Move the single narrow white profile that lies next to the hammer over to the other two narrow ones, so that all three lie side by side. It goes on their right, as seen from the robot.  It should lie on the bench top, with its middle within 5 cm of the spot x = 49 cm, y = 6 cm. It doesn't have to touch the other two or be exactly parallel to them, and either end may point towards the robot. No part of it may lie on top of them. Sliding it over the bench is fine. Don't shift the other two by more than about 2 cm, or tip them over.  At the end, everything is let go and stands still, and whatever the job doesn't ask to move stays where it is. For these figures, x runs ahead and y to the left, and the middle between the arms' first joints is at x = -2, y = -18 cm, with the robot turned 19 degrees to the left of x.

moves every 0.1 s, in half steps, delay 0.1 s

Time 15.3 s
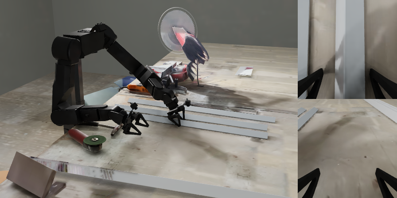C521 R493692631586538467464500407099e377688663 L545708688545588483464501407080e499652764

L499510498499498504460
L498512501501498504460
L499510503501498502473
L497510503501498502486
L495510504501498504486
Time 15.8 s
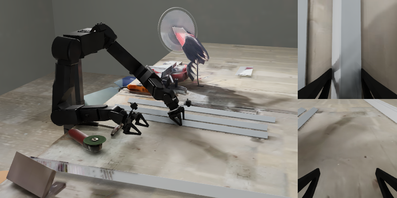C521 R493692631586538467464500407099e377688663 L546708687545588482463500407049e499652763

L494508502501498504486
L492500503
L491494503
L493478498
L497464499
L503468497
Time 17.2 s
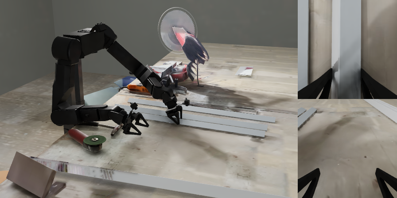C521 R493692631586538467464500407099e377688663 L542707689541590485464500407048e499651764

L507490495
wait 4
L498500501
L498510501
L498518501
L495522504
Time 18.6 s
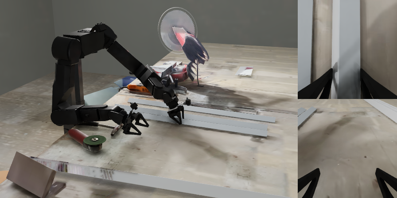C521 R493692631586538467464500407099e377688663 L545707689545588484464501407047e500651764

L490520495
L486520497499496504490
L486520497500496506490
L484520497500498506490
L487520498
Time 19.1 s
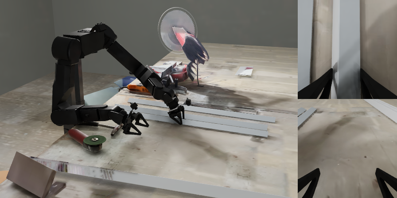C521 R493692631586538467464500407099e377688663 L546707688546587484465501406046e499652764

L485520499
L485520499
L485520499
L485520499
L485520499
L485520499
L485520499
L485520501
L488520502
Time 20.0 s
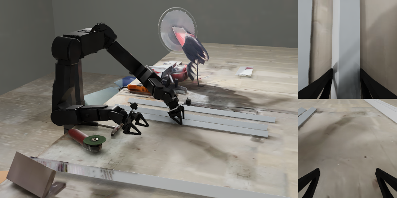C521 R493692631586538467464500407099e377688663 L546707688545587483465500406046e499652764

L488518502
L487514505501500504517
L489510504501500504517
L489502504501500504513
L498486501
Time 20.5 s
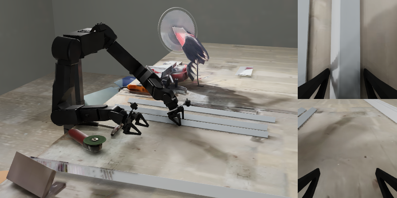C521 R493692631586538467464500407099e377688663 L544708688544588484466500406061e499652764

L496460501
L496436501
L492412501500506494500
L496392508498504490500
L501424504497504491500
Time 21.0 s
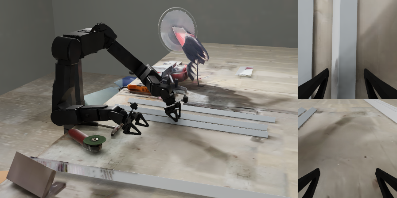C521 R493692631586538467464500407099e377688663 L539700689540590486467500406061e501650765

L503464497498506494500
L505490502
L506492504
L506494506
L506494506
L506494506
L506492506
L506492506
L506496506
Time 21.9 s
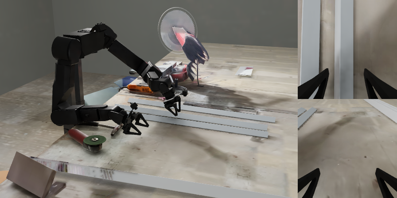C521 R493692631586538467464500407099e377688663 L539693689542589484465499406061e503646766

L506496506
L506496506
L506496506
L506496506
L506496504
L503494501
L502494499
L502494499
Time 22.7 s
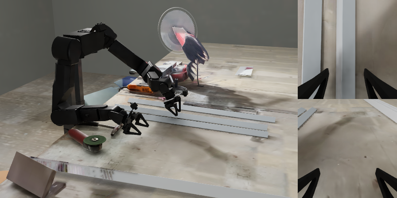C521 R493692631586538467464500407099e377688663 L539694690542589484465500406061e503646767

L504494499
L504494499
L502494499
L502494499
L504494499
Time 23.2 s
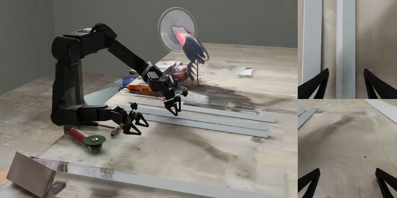C521 R493692631586538467464500407099e377688663 L539694690542589485465500406061e503646767

L504494499
L502494499
L502494499
L502494499
L504494499
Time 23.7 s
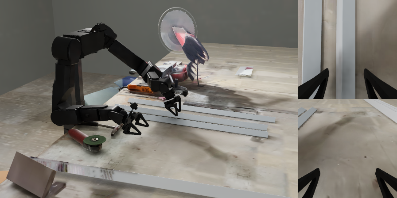C521 R493692631586538467464500407099e377688663 L539694690542589484465500406061e503646767

done
